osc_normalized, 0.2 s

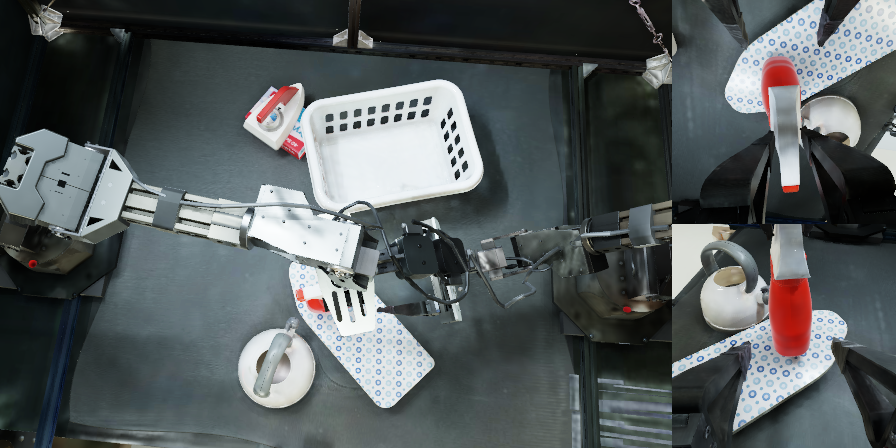R -58 -71 121, -24 91 -34, 97 26 0, 61. L -76 -5 189, 0 1 -100, -96 -29 0, 20. Camera -211 -6 956, 28 1 -96, 8 -100 1

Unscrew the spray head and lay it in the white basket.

[0.000, 0.000, 0.000, 0.000, 0.000, 0.000, -1.00, -0.006, 0.001, -0.004, 0.000, 0.000, 0.000, 1.00]
